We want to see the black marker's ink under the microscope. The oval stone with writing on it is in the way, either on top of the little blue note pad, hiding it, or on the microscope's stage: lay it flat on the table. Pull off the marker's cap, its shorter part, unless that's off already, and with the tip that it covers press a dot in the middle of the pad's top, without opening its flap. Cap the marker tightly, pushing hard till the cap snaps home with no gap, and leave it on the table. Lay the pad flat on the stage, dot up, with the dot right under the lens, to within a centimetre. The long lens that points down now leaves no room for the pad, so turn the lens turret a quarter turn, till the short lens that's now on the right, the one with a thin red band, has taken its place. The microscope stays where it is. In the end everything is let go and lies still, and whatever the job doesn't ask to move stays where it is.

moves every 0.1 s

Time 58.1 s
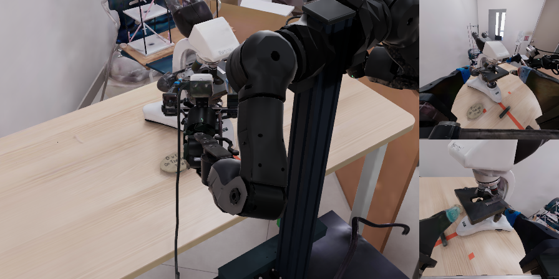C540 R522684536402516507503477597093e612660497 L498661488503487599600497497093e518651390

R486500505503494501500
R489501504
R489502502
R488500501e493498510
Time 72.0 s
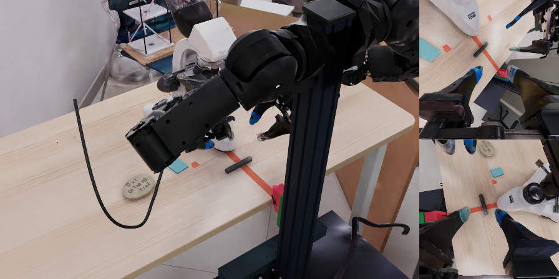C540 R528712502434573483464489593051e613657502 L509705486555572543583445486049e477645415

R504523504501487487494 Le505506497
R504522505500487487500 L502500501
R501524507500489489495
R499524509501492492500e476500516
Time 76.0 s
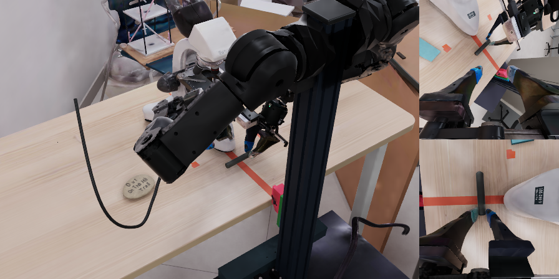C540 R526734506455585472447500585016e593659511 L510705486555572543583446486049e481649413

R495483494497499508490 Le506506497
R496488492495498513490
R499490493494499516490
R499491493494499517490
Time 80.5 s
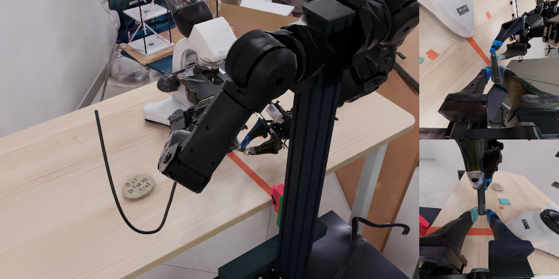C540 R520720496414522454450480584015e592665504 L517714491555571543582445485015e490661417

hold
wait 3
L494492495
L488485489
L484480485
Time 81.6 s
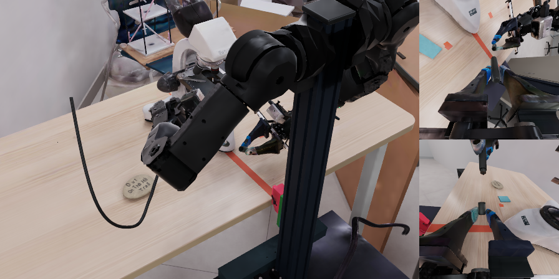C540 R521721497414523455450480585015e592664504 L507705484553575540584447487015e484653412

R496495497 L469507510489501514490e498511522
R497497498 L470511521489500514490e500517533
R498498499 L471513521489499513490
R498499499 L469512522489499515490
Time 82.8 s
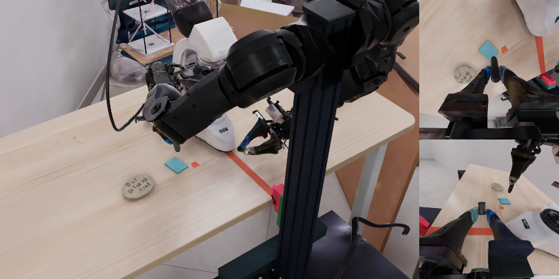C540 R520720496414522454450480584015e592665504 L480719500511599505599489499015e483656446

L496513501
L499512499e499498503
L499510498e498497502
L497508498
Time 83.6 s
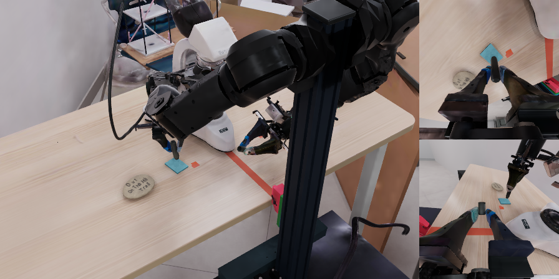C540 R520720496414522454450480584015e592665504 L479726501511599504599489499015e484656449

L499502499
hold
hold
L499503499
L498506498
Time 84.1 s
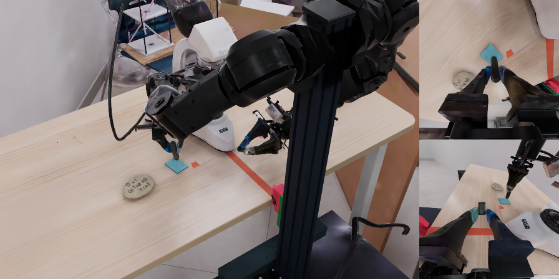C540 R520720496414522454450480584015e592665504 L479726501511599504599489499015e484656449

L499508496
L499507496
L500505497
L501503497
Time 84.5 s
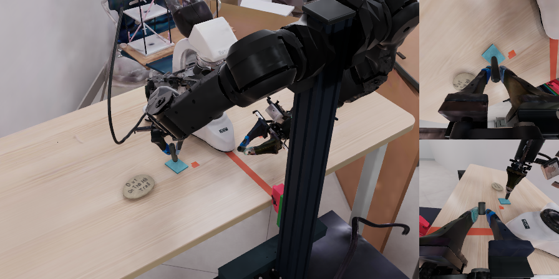C540 R520720496414522454450480584015e592665504 L478728501510599505599490499015e484656449

L501502498
L501502498
L501502498
L501502498
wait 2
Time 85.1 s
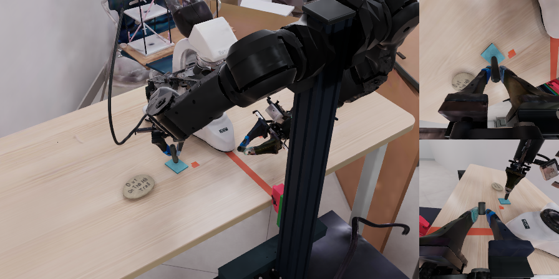C540 R520720496414522454450480584015e592665504 L479728500511599504599489499015e484657449

hold
L500502499
L500505498
L501506498
L502506498
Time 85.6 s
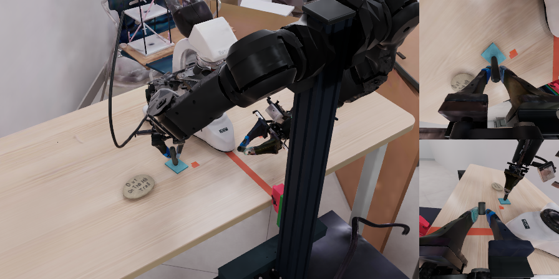C540 R520720496414522454450480584015e592665504 L478730499510599504599490500015e485657449

L502503499
L501502499
L502502499
L502503499
L501502499
L501502499
L502502499
L501502499
L506488497502500498490
L511473494503500496490
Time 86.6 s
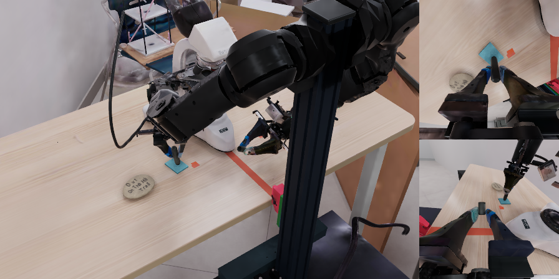C540 R520720496414522454450480584015e592665504 L481728499512599505599488499015e484657446

L518471490507501491490
L520476489511501487490
L525481483511501484490
L526481483511501484490
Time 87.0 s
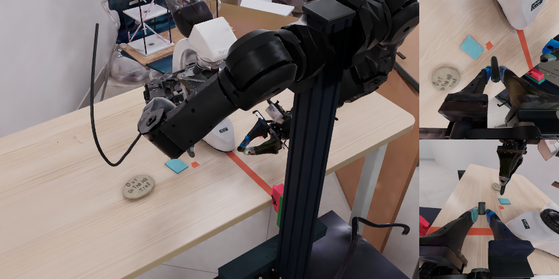C540 R520720496414522454450480584015e592665504 L488719495528595516596472496015e481656435

L526480484512501484490
L527481483512501484490
L527481482511501485490
L525483483510502486490
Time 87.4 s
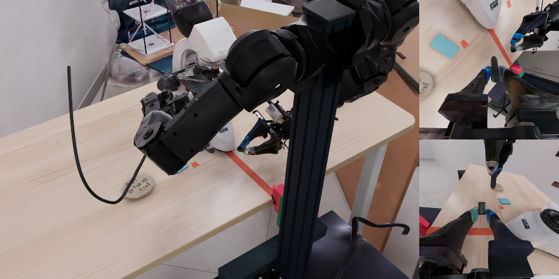C540 R520720496414522454450480584015e592665504 L500712488549582530587452488015e481653422

L516488489507501491490
L514492493505500492490e508502487
L515492496506501492490e509505489
L515494496506501492490
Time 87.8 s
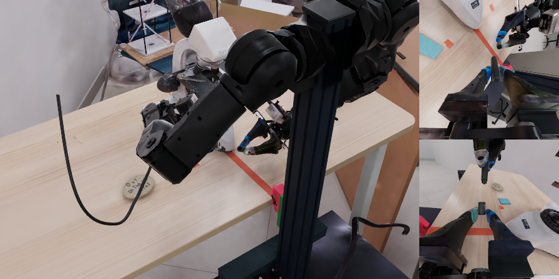C540 R520720496414522454450480584015e592665504 L505709485559572536580443483015e482653416

L510496498503500495490
L507500502
L506502506
L507503506
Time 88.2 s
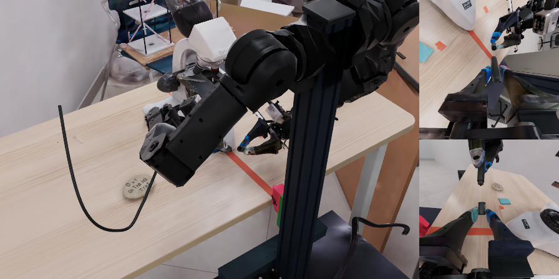C540 R520720496414522454450480584015e592665504 L510708485563568538577440481015e484654415

L505503506
L505503505
L505504505
L504503505e507508502
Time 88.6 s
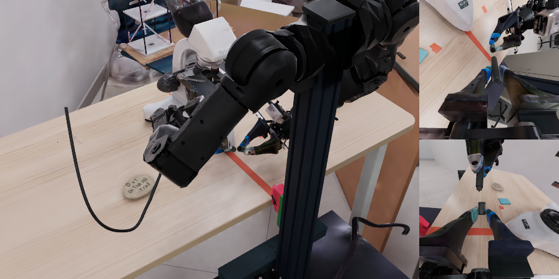C540 R520720496414522454450480584015e592665504 L512710486563568537577439480015e485656416

L501501503e506506501
L500499502
hold
hold
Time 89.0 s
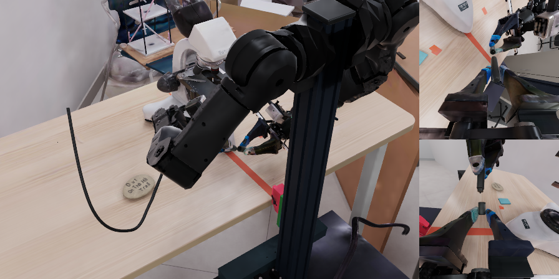C540 R520720496414522454450480584015e592665504 L512710487563568538577439480015e487657417

hold
L501501502
L502503504
L503504505
L503504505
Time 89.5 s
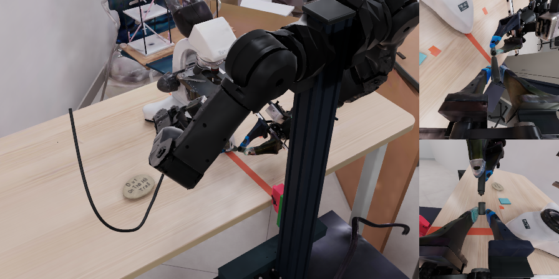C540 R520720496414522454450480584015e592665504 L513711488563568538577439481015e487659418

L503504506500501500490
L503504505
L501503503
hold
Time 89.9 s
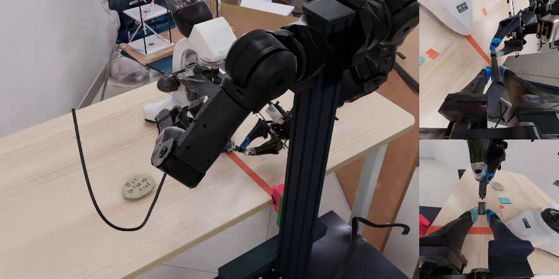C540 R521721496414523454450480584015e592665504 L514713489563567538577439480015e488660419

hold
hold
L504504503502500499490
L507507505503499499490
L509509506
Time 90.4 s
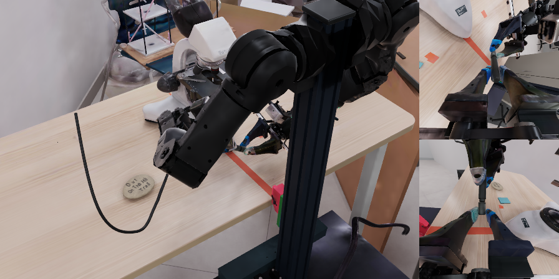C540 R521721497414523455451480585015e592664504 L515714491563566540577440479015e489661420

L508508505
R494493493 L507506504
R487486488 L506504503
R481479483498499503490 L506503503
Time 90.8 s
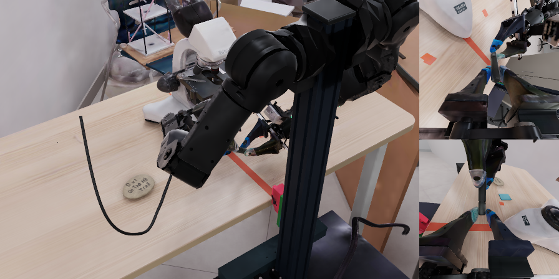C540 R521722497415530457450479584015e594664504 L516716492563567540577440479015e490662421

R477472479496499506490 L508503505
R474468477495498508490 L509502505
R471462473493497510490 L511502506
R473462473491497512490 L511501506501499497490
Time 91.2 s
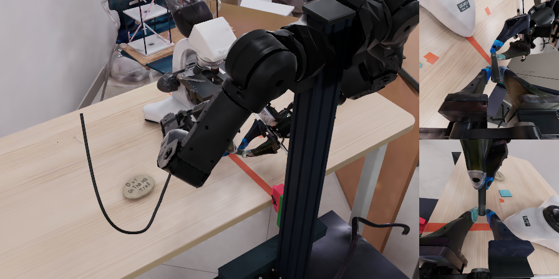C540 R519723497417540461450478584015e597663504 L515718492562568539578441480015e490662422

R475461474490496515490 L512499506502499497490
R482467479489496516490 L511497505502499497490
R487472484489496516490 L510496504502499497490
R490477486490496515490 L508497503501499497490
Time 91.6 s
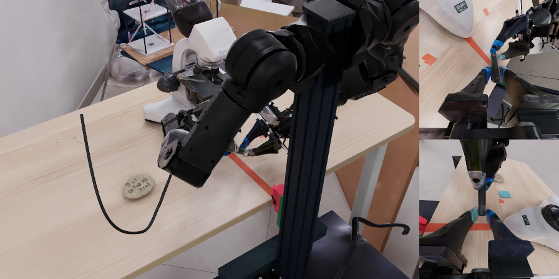C540 R520723497416536460451479585015e597663504 L516717492563568539578440479015e490662422

R488479487492496512490 L506498503e497498501
R490483489493496510490 L504498503e496497501
R491485491494497509490 L503498502
R492487493495498508490 L503497502
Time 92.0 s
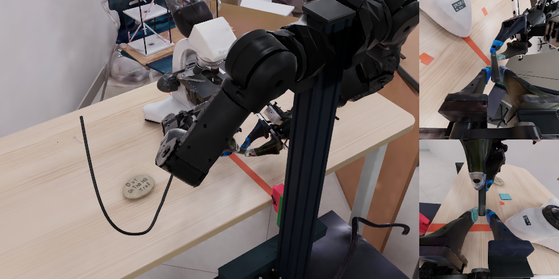C540 R521722496415530457450480584015e595664504 L517717492564567539577439479015e489662422

R493489494496498507490 L502498502
R494491496497498506490 L501498502
R496493497497498505490 L500498502
R498495498498499504490 L500498501
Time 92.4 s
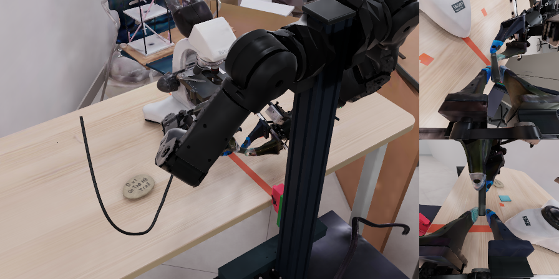C540 R521722496414526456451480585015e593664504 L517716492564566539576439479015e489662422

R498496498498499503490
R497496498498499502490
R497496498
R497496498
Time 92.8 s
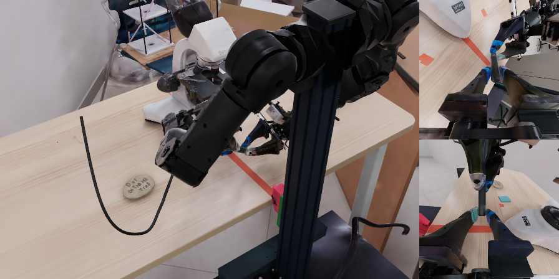C540 R521721497414524455451480585015e592665504 L517716492564566539576439479015e489661422

R497496498
R497496498
R497496498
R498497498
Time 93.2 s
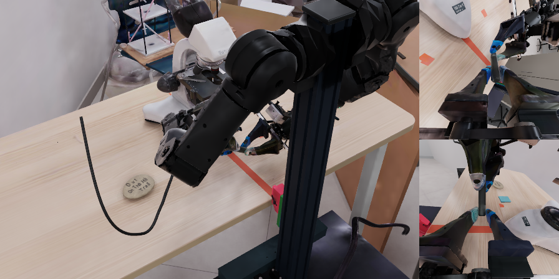C540 R521721497414524455450480585015e592664504 L517716492564566540576439480015e489661422

R498497498
R498497498 L500500500500500500532
R498498498 L500500501500500500532
L500501500500500500525
R506509507503502496490 L501500499500501500507
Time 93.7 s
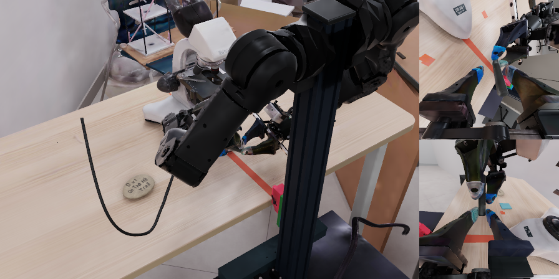C540 R518718493414518452449481584015e591665503 L517716492563566541577439480044e489661422

R505507507503502497490
R504505505
R502503501
R501502501 L495496497
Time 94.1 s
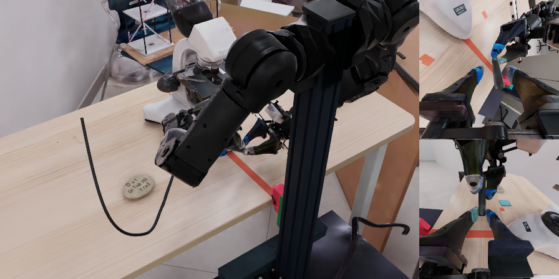C540 R520719495414521453450480584015e592665504 L517716492563566540576439480046e489661421

L492492494
L483484490
L476479486
L481485490
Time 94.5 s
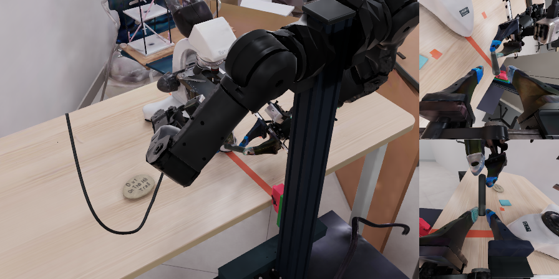C540 R520720495414521454450480584015e593664504 L511710489563566540576439480046e486657418

R507504501502499494490 L485493495502496504500
R513509501504499487490 L487498499504491506500
R517509501505499484490 L486502500506487509500
R517508498504499483490 L487504501506485510500
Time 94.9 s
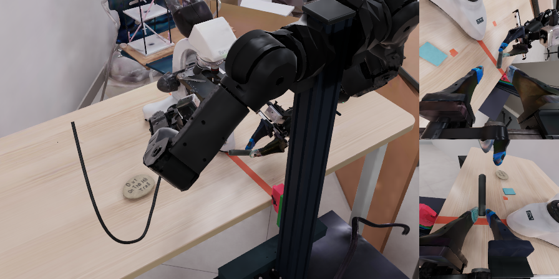C540 R524724497419538455447483583015e598662506 L506709489553568550583446485046e485655413

R518508498504498483490 L490506502506485510500
R518508498505498483490 L490507504506485510500
R518509499505498483490 L490508504506485510505
R517509499505499483490 L490508505507485510505e518507489
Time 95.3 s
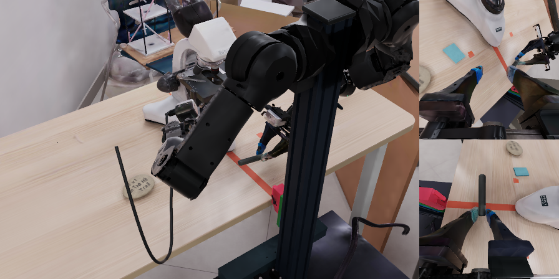C540 R533729498435563459442492581015e604659507 L500713490527570566593463502049e490654407

R517510499505499482490 L492507505507485509505e520510491
R516510498505498482490 L491507506507484509500
R510511498502499490490 L491507505507485509500
R504512498e493500504 L491508505507485509500
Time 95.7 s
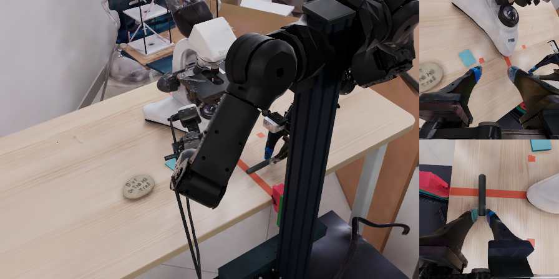C540 R538734498448577462440499580015e605658507 L496715493502564577595475518052e497659405

R502513498e491501504 L490509504507484510500
R501512498 L490510504506484510500
R497505500500499500527 L492511504506485509500
R497502500500499500527 L491511504506485509500
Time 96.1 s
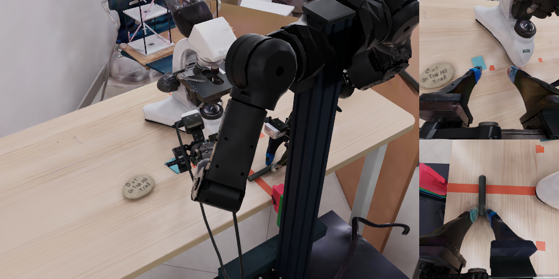C540 R539737497449577462441501580019e603659508 L491718495479556580593486535052e504663406

R497500500500500501521 L490511503506484509506
R498500499500500501505 L491511503506484510506
R500492499 L492511504506484510505
R501485500 L492510505506485510500
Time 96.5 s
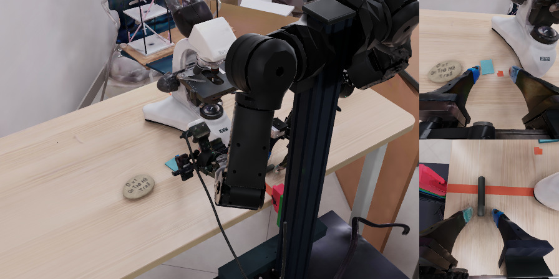C540 R539736497449577462440500580040e604658508 L487722497451542576583495556058e515669413

R503475502 L492508505506486509500
R504472504 L492508503505487508500
R503476503 L493506502504489507500
R507484504499499502500 L494509503502494503500
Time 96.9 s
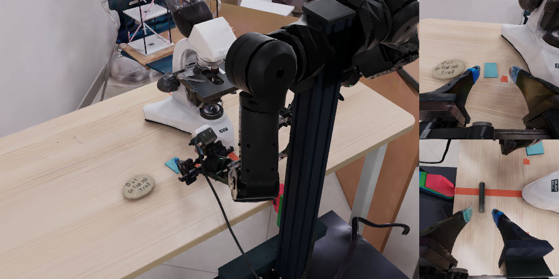C540 R540727499448577462440499580040e609654510 L485725498436531570574499567059e521672421

R510490505498499503500 L494512503
R511494507497500503500 L493511503
R509496506498500503500 L495509502
R508497506e503492506 L496506503
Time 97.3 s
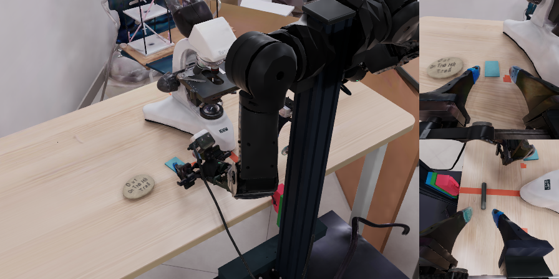C540 R544724501445573459439500580040e612651511 L484730499436531570573500568059e521673426

R508497506499500501500e502492506 L496505502
R506497505498500502500 L496505502
R505497506 L496506502
R507498505499500501500 L496505502
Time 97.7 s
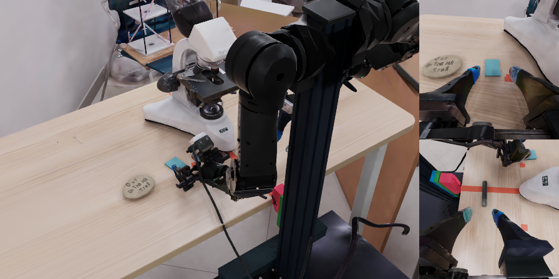C540 R546723502444571457440500580040e613649512 L483732499436531570573500568059e521674428

R504498504 L497502501
R502500503 L498500501
hold
L498499501
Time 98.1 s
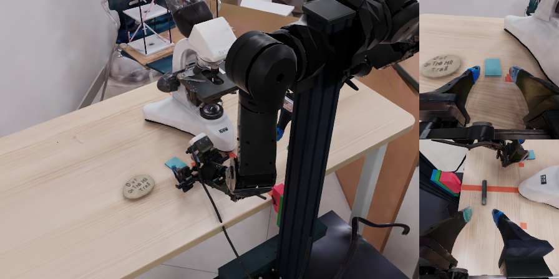C540 R546723503443570457440500580040e613649512 L483733499436531570573500568059e521674429

L498499501
hold
hold
hold
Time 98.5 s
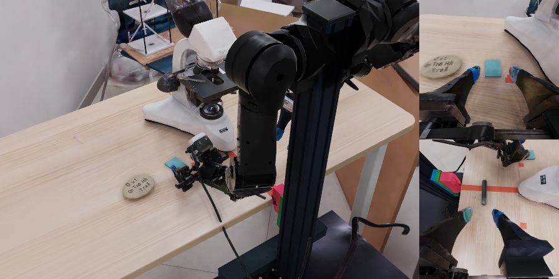C540 R546723503443570457440500580040e613649512 L482732499435531570573499568059e521674429

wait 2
L499505501501502501500
L497510501502503502500
L496513500
L498513500
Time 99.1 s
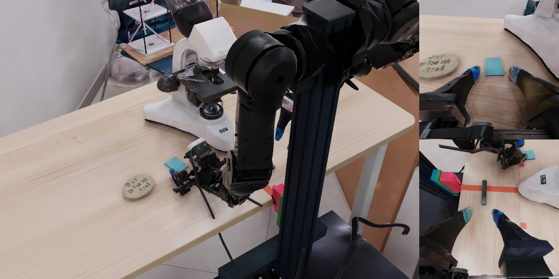C540 R546723503443570457440500580040e613649513 L482736500436528572575499566059e519674435

L500507501499500500460
L500504500499500500460
L500503499499500499460
L501503499499500499464
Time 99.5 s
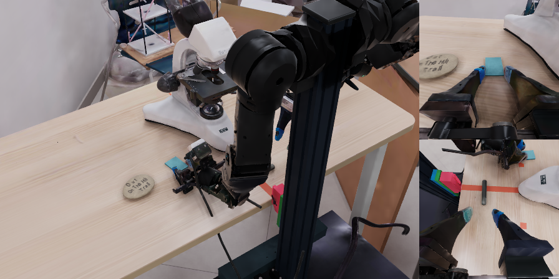C540 R546723503443570457440500580040e613649513 L481736500436527572575500566037e519674438

L501503498498500499464
L501503498498500499464
L501494498
L502485498
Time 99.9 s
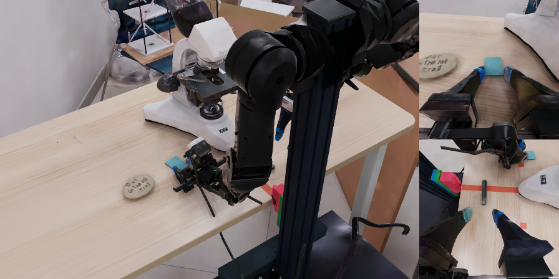C540 R546723503443570457440500580040e613649513 L482735500436530571574499567037e519674435

L502477497501501500490
L502472500502503501490
L503467500501506502490e489494466
L505464499501509502490e485491464
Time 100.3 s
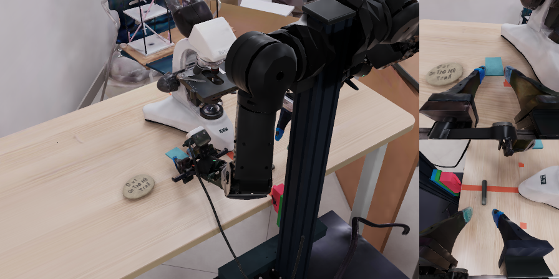C540 R546723503443570457440500580040e613649513 L482726500440530574577499564037e518672422

L508460498501512501490
L509457497501513501490
L510452498502515502490
L511450497502516501490
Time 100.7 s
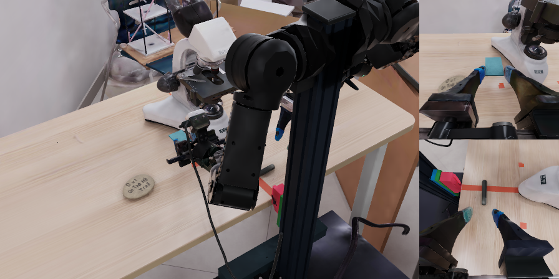C540 R546723503443570457440500580040e613649513 L484712499451530582586499552037e511667410

L513446497501518501490
L513443497501518501490
L513444499502517501490
L515448501502517501490
